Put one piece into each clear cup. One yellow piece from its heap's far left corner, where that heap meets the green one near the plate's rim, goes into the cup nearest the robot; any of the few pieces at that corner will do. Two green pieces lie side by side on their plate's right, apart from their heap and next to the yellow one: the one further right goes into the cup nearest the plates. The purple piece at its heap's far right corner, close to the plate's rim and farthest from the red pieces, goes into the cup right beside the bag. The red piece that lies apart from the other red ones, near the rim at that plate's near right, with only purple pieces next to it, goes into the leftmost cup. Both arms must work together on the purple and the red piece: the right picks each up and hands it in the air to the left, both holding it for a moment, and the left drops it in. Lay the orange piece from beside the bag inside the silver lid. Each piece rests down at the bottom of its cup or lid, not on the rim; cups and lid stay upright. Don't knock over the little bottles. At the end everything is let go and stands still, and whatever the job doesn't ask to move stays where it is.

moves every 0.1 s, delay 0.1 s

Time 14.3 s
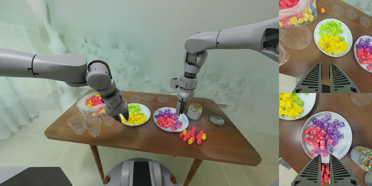C530 R567616384500600500576500565026e599514321 L483614368514593535596478518026e399503303 E500530

B523502500
B522502500
B522503500
B522503500
B522503500
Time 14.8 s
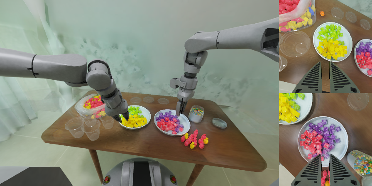C530 R564615385500600500576500565026e597513323 L481613368514593535596478519026e397502303 E500530

B522503500
B522502500
B522502500
B522502500
B522502500
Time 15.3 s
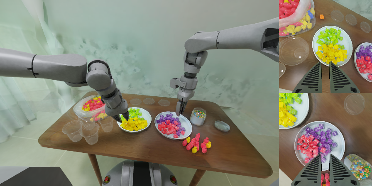C530 R565615384500600500576500565026e598514322 L482613368514593535596478519026e398502302 E500530

B522503500
B522503500
B522503500
B522503500
B522503500
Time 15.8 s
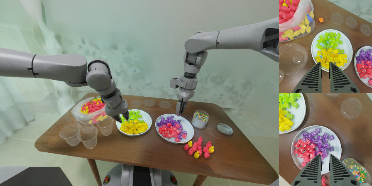C530 R564616385500600500576500565026e597514323 L480614369514593535596478518026e397503304 E500530

B522502500
B522502500
B522502500
B522502500
B522503500
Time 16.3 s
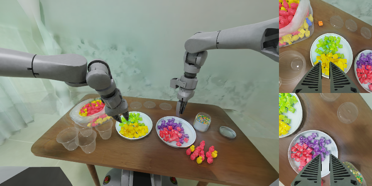C531 R564613386500600500576500565026e597512324 L481612370514593535596478518026e397501304 E500530

B522503500
B517503500
B512502500
B508502500
hold
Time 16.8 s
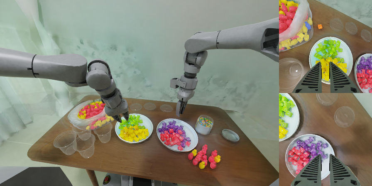C530 R561616383500600500576500565026e593515321 L477614367514593535596478518026e393504302 E500530

hold
hold
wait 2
R500502500500498500500 L500502501500499500500
R500504500501495500500 L500503501500497500500
R499509500502489499500 L499507500500495500500e509492507
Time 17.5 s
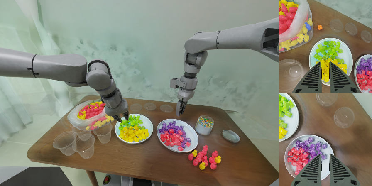C530 R562619386500600501575499566026e595516323 L479616370514592536596478519026e395505305 E500530

R499512500503485499500e507486494 L498511499499493501500e512489509
R497515501504481499500e509485492 L500508505501491500500
R494512505505477500500 L499513504501490500500
R494515502504479500500 L499519499499494500500e513498512
R496517500503483500500 L500519499e514495511
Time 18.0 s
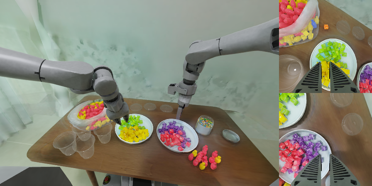C530 R562626387501600507551493586026e599513321 L477623370509593536592478533026e399504309 E500530

R497516499502490500500 L501509504
R498514498500496500500 L501505503
R500509498 L500503502
R501505499 L500502501e505496503
R501502500 Le505495503
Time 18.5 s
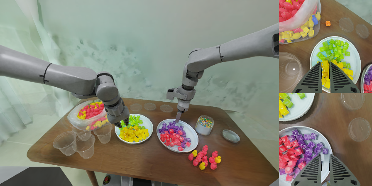C530 R561631387500600509541491591026e601514320 L477627370509593536592479534026e402503312 E500530

R501502500 L500498502
R501502499
R501502498
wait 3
R501503500 L500502501
R501505500 L500504502
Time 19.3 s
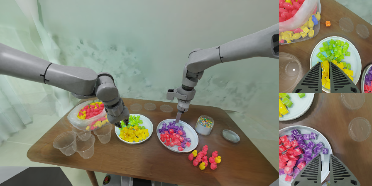C530 R561632387501600509540491591026e601515320 L477627371508593536592479533026e403502312 E500530

R501505500 L501505502500499501500
R501505501 L501506501e510494505
R501506502 L500506501e509493505
R501504502 L500502504
R501505501501501500500 L501502504
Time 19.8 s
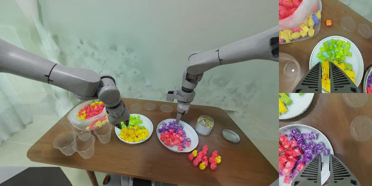C530 R562635387500600509540492591026e601516320 L478630372507593536592479534026e406501314 E500530

R501505502 L500505502
R499505500 L500505501
R498504501 L500505500
R499505502 L501506501
R498503501 L501505501e505497503
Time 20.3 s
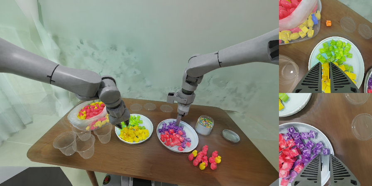C530 R562638387501600509541491591026e601518320 L478631372507593536592479534026e407501315 E500530

R498503502500501501494 L500505501e506497503
R498504502500501501494 L501504502
R496503502 L501505502
R494501502 L501506501
R494499503501500500492 L500505500501500500487
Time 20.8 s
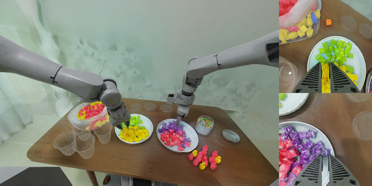C530 R563640387501600509542491591020e601519320 L478634373507593536592479534026e409502316 E500530

R495499502501500500492 L500503500501500500487
R497499501 L501501499500501500493
R497498501
R497498501
R497498501
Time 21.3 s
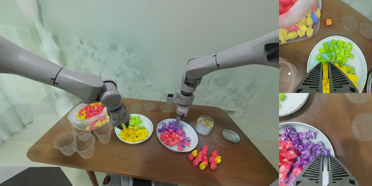C530 R562640388501600510541491591015e600519321 L478634373507593537592479534018e409502317 E500530

R497498501 L501501499500501500506
R497498501
R497498501
R498499500
hold
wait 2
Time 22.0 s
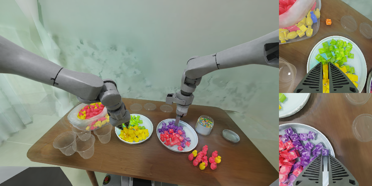C530 R561640388501600510541491591015e601519320 L478634373508593537592479534018e409501316 E500530

R500493500 L500494499499503501500
R500487500 L500488499499505501500
R493475500502497504500 L497473500497510503500
R486467499505494508500 L495462499496514504500
R473462498510489513500 L488452495496520505500
R463462495512486516500 L481450488494524506500
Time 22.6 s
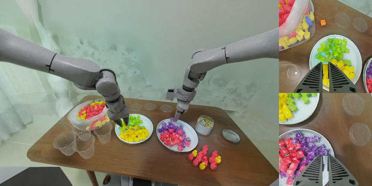C530 R555628387490598516534489593015e608516314 L477622370510595529598486514018e406493310 E500530

R451469492513484519500 L467463478494525507500
R445478491514483520500e533521464 L457478471494526507500
R441485488514484520500e527529468 L452490465493526507500e484489475
R439488486513484520500 L451494463493525507500e485492477
R439489486512484519500 L451495463494525506500
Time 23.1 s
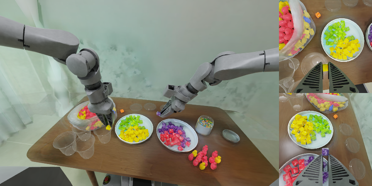C530 R530617383456585529514475596015e621520300 L459614356508599513596496474018e400486300 E500530

R441489486512484519500 L452496463494525506500
R450493486510486516500 L458498467495520505500
R459497486507489513500 L467498472495517504500
R473499491505492508500e499517501 L478499481497512503500e493501490
R481499494504494506500e498514501 L485500486498507502500e498496493
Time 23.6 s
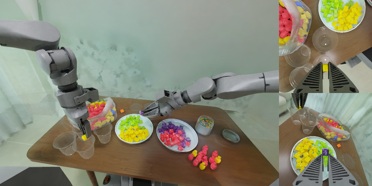C530 R503611378427562529500458591015e624529296 L438613338500600501579500439018e392488291 E500530

R492503495501497503500 L494497496500503501500
R498503497 L498497501
R500502499
R500502499
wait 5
L501508500
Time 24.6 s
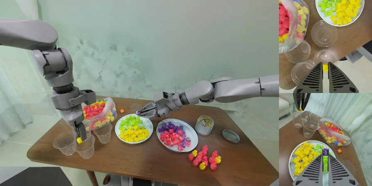C530 R503607374425560527499458591015e625528294 L438608334500600501578501437018e393483286 E500530

L501516500
L502528500
L503535499e505507514
L504535497e507506514
L504529500
